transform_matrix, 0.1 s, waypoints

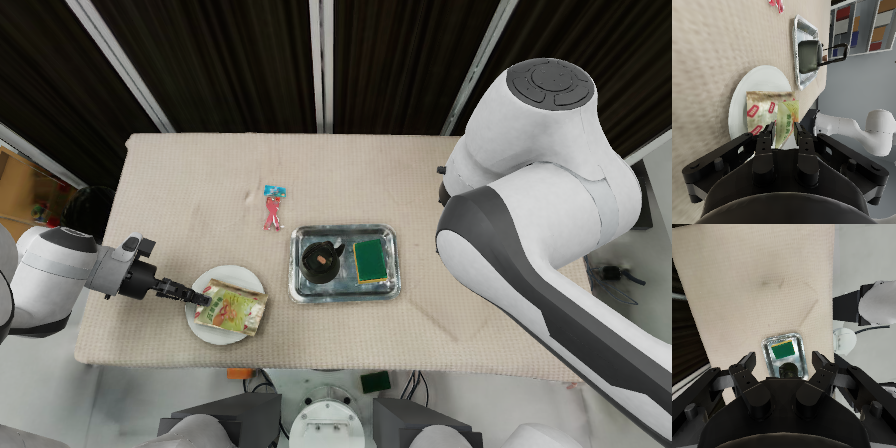R 404 -200 305, 0 -1 -100, -99 11 0, 85. L 300 273 68, -19 -84 -51, -12 -49 86, 30. Camera 172 -27 876, 37 1 -93, 4 -100 0
right matrix: -0.111 -0.994 -0.004 0.404 -0.994 0.111 -0.005 -0.200 0.006 0.003 -1.000 0.305; gripper: 0.085
left matrix: 0.974 -0.124 -0.189 0.300 -0.225 -0.490 -0.842 0.273 0.012 0.863 -0.505 0.068; gripper: 0.030

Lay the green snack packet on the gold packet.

right matrix: -0.109 -0.994 -0.004 0.403 -0.994 0.109 -0.006 -0.199 0.007 0.003 -1.000 0.305
left matrix: 0.971 -0.125 -0.205 0.310 -0.240 -0.487 -0.840 0.318 0.005 0.864 -0.503 0.098; gripper: 0.034
